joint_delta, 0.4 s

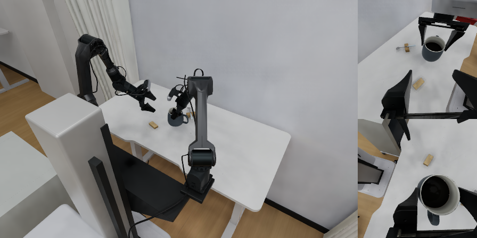R joints 31 136 -95 36 51 -96, 342 33 156, -15 45 -88, 96 28 -2, 86. L joints -5 103 -25 60 -38 -16, 295 151 196, 45 -60 -66, -82 -57 -4, 100. Camera -494 -531 943, 65 42 -64, 54 -84 0

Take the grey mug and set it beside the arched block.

R514528411492561517459 L558689354680351503500
